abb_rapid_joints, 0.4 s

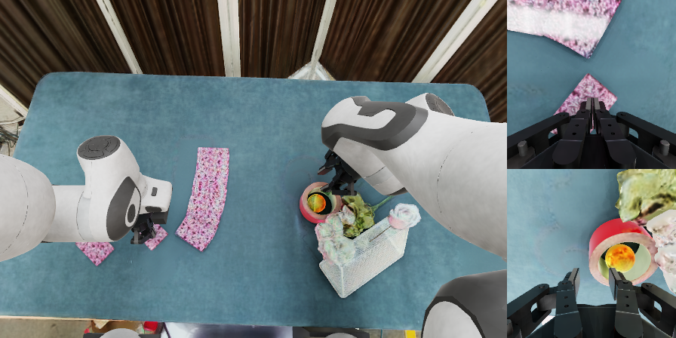R joints 9 6 -12 -148 39 142 2, 417 -221 89, -5 37 -93, -99 -12 0, 35. L joints -10 7 3 -162 -8 152 45, 290 213 23, -28 -3 -96, -96 -1 28, 1. Camera 154 -39 846, 35 0 -94, 2 -100 1
T_ROB_R: MoveAbsJ [9.3,5.6,-11.9,-147.6,39.2,142.5,1.9], vmax, fine, tool0;
T_ROB_R: g_MoveTo 35.1;
T_ROB_L: MoveAbsJ [-9.8,6.6,3.0,-161.6,-7.5,152.1,45.0], vmax, fine, tool0;
T_ROB_L: g_MoveTo 1.4;

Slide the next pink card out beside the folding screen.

T_ROB_L: MoveAbsJ [-6.4,15.3,7.3,-152.9,-2.7,151.3,48.8], vmax, fine, tool0;
T_ROB_L: g_MoveTo 0.0;
